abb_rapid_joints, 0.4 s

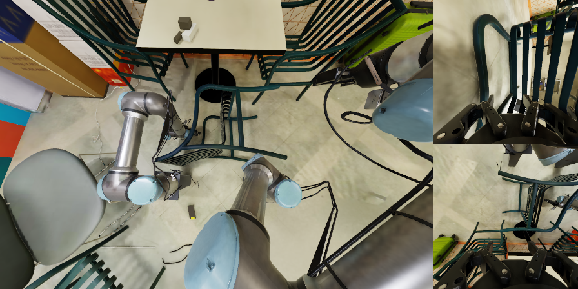R joints 46 -126 111 -96 -71 -42, 375 -362 904, 47 1 -88, -1 100 0, 88. L joints 88 -2 96 -163 -152 -159, 436 185 131, -20 -88 -43, -3 -43 90, 75. Camera 76 -3 1250, 23 1 -97, 2 -100 -1
T_ROB_R: MoveAbsJ [45.8,-126.0,111.3,-95.6,-70.9,-41.7], vmax, fine, tool0;
T_ROB_R: g_MoveTo 87.6;
T_ROB_L: MoveAbsJ [88.4,-1.5,96.4,-162.9,-152.3,-159.1], vmax, fine, tool0;
T_ROB_L: g_MoveTo 75.0;

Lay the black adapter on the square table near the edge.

T_ROB_L: MoveAbsJ [88.4,0.1,95.9,-163.3,-153.1,-158.8], vmax, fine, tool0;
T_ROB_L: g_MoveTo 74.7;
